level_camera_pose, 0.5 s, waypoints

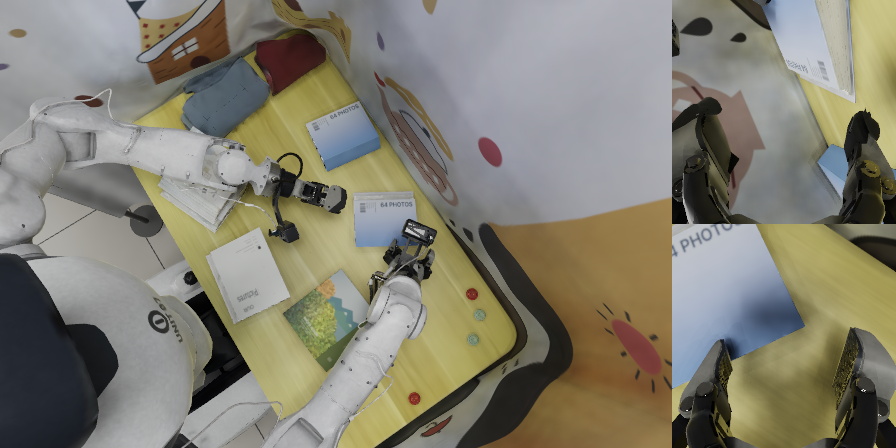R 184 1040 108, 26 76 60, 92 0 -40, 82. L 1 987 214, 89 40 -22, -35 90 24, 87. Camera 1086, 0 99 16, 100 0 0
R546760277526576560592500460082 L500747303589540478465590524087

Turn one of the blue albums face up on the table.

R545764269526577559592500460081
